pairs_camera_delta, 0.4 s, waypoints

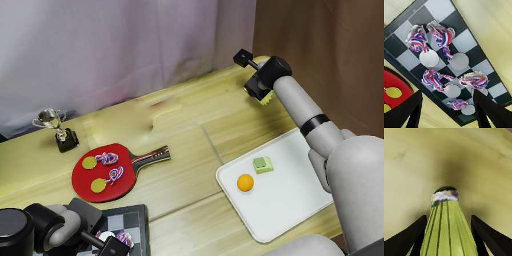R 199 -124 1025, -12 17 98, 67 -71 20, 48. L -212 225 653, -1 54 84, -45 75 -49, 57. Camera 825, 0 -54 -84

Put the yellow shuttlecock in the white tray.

R: position x=+3 y=-15 z=-38 rotation rx=+0.2 ry=-0.2 rz=-0.1 grip=-7 | L: position x=+0 y=+0 z=+0 rotation rx=-0.1 ry=-0.1 rz=+0.0 grip=+1
